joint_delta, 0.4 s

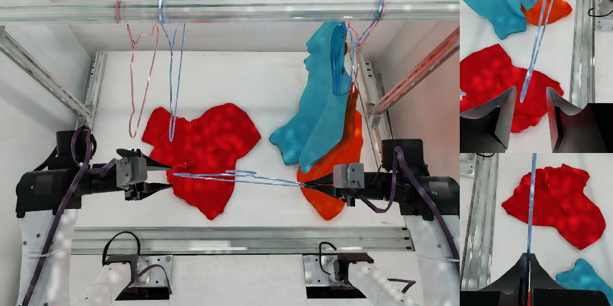R joints 1 66 72 -77 -68 -80, 201 -161 292, 13 92 -36, 98 -6 18, 4. L joints 3 69 77 -76 70 71, 216 172 318, 17 -93 -32, -98 -15 -9, 36. Camera 58 37 900, 35 -2 -94, -1 -100 1

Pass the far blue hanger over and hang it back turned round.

R497499507479473492496 L497499503493521497501
